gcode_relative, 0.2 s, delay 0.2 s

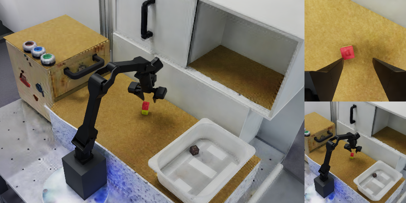R 414 -11 106, 23 -4 -97, 35 -93 12, 58. Camera -565 -838 1184, 59 48 -65, 67 -74 6

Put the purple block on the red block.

G91 G1 X6.2 Y-47.5 Z9.2 A4.4 B-0.6 C-16.4 S59.0
